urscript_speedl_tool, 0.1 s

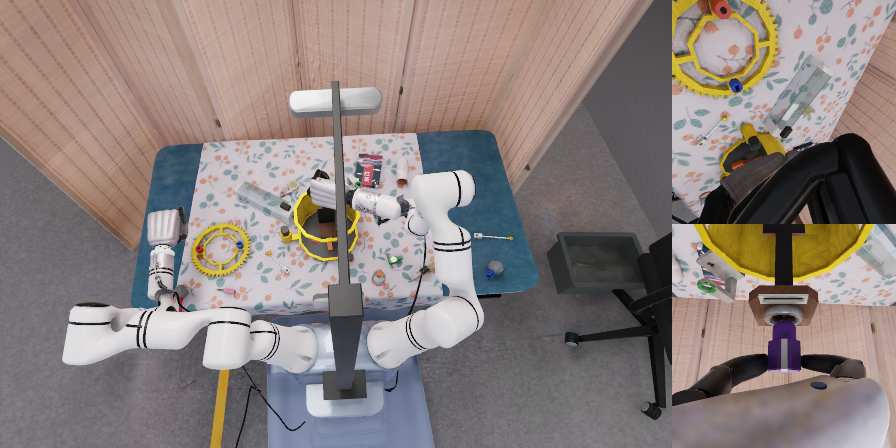R -48 916 629, -10 66 74, -99 0 -13, 27, tips -8 97 120, -22 120 148, -26 82 95, -39 82 75, -57 86 66. L -459 985 538, 41 75 52, -16 -51 85, 0, tips 11 98 103, 37 111 135, 39 81 90, 54 82 79, 65 87 60. Camera 1245, -1 88 48, 100 2 0

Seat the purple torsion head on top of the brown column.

speedl(in_tool([0.014, 0.001, 0.007, 0.00, 0.00, 0.00]), a=5) # right
rq_move(212) # right
set_thumb([0.000, 0.000, 0.000]) # right
set_index([0.000, 0.000, 0.000]) # right
set_middle([0.000, 0.000, 0.000]) # right
set_ring([0.000, 0.000, 0.000]) # right
set_little([0.000, 0.000, 0.000]) # right
speedl(in_tool([0.000, 0.000, 0.000, 0.00, 0.00, 0.00]), a=5) # left
rq_move(255) # left
set_thumb([0.000, 0.000, 0.000]) # left
set_index([0.000, 0.000, 0.000]) # left
set_middle([0.000, 0.000, 0.000]) # left
set_ring([0.000, 0.000, 0.000]) # left
set_little([0.000, 0.000, 0.000]) # left
